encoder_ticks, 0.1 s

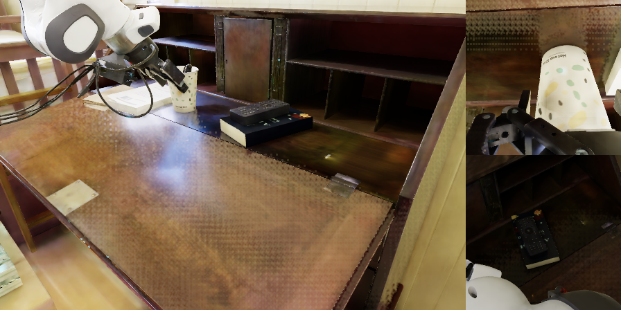R joints -3 17 3 -154 3 212 -2, 550 -10 57, 64 -2 -77, 2 100 0, 84. Camera 62 -665 281, 65 60 -47, 67 -74 -1
2011,2241,2079,296,2078,4465,2029,84

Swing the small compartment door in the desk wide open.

2002,2085,2083,204,2062,4395,2047,84
